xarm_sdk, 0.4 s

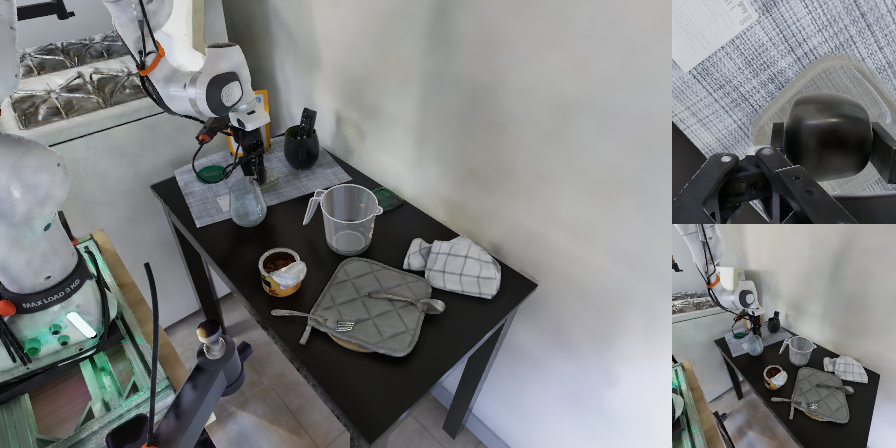R 509 200 38, 7 -9 -99, 70 71 -2, 51. Camera 86 -670 691, 47 59 -66, 78 -63 -1
arm.set_servo_cartesian([509.0, 199.6, 38.4, -178.9, 6.6, 135.7])
arm.set_gripper_position(531)

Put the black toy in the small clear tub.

arm.set_servo_cartesian([512.3, 203.9, 35.6, -180.1, 6.1, 135.8])
arm.set_gripper_position(114)
